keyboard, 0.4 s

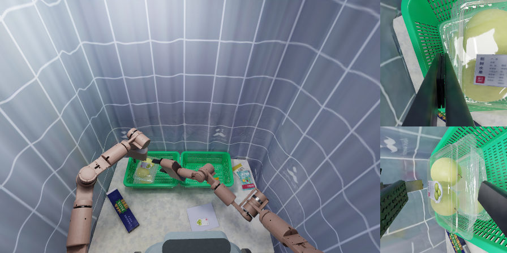R -167 1055 679, -74 46 49, 47 88 -11, 82. L -312 1060 716, -15 97 17, 95 18 -23, 0. Camera 1229, 2 72 69, 100 -3 0

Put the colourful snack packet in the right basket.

R> d5 r21 s3 j1 x66 L> d4 r22 s1 z62
